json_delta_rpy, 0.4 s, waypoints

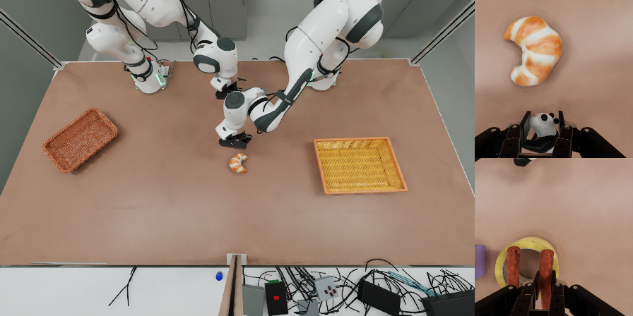R 181 -24 78, -1 -1 -100, 5 -100 1, 18. L 430 16 59, 1 1 -100, -20 -98 -1, 41. Camera 822 25 938, -33 -1 -94, 0 100 -1

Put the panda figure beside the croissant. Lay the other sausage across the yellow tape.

{"right": {"position": {"x": 1.2, "y": 9.5, "z": -7.1}, "rotation": {"roll": 0.3, "pitch": -0.7, "yaw": -0.7}, "grip": 0.10}, "left": {"position": {"x": 6.6, "y": -8.0, "z": -27.6}, "rotation": {"roll": -0.6, "pitch": 0.9, "yaw": -1.0}, "grip": 0.01}}
